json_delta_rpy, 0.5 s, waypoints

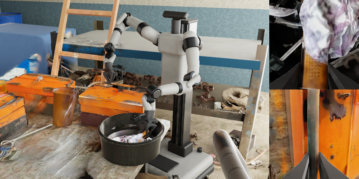R 349 -256 231, 33 40 -86, 85 27 45, 14. L 526 201 87, 25 0 -97, -25 -97 -7, 41. Camera 1678 1152 887, -70 -63 -34, -67 75 0

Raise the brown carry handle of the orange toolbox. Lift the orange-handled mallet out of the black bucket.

{"right": {"position": {"x": 16.5, "y": 5.1, "z": 24.3}, "rotation": {"roll": 1.7, "pitch": -6.7, "yaw": 0.2}, "grip": 0.29}, "left": {"position": {"x": -2.0, "y": -1.7, "z": 58.0}, "rotation": {"roll": -1.9, "pitch": -1.2, "yaw": -2.2}, "grip": 0.00}}
